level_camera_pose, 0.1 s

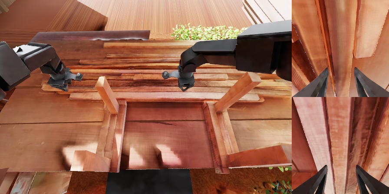R 192 539 385, 13 99 1, 2 -1 100, 51. L -408 555 389, -10 99 1, -4 0 -100, 46. Base. Camera 618, 0 86 50, 100 0 0
R548635346513599501502499600051 L398639347490599501496500400046 B500500500

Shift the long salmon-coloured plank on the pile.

R548635346513599501502499600052 L398640347490599501496500400046
